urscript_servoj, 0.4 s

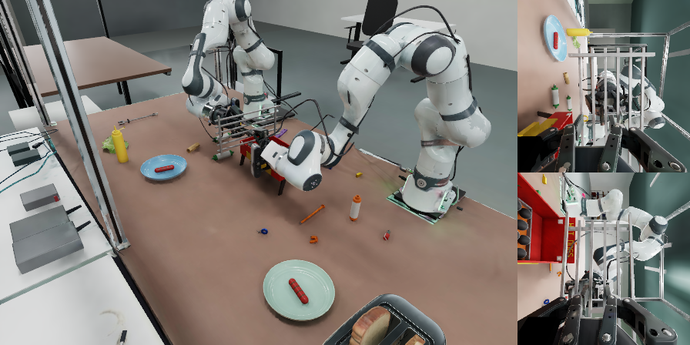R joints 12 25 19 -120 104 109 122, 441 -2 264, -13 99 0, 0 0 100, 29. L joints -16 27 -11 -122 -105 104 62, 450 33 236, -10 -99 -1, 0 -1 100, 43. Camera 1126 908 806, -53 -65 -55, -78 63 0
servoj([0.2064, 0.4370, 0.3354, -2.0991, 1.8065, 1.8968, 2.1213]) # right
rq_move(166) # right
servoj([-0.2771, 0.4688, -0.1866, -2.1222, -1.8284, 1.8148, 1.0767]) # left
rq_move(125) # left

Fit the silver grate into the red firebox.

servoj([0.2064, 0.4362, 0.3354, -2.0991, 1.8065, 1.8968, 2.1213]) # right
rq_move(255) # right
servoj([-0.2482, 0.4409, -0.1700, -2.1546, -1.7846, 1.7726, 1.0724]) # left
rq_move(126) # left
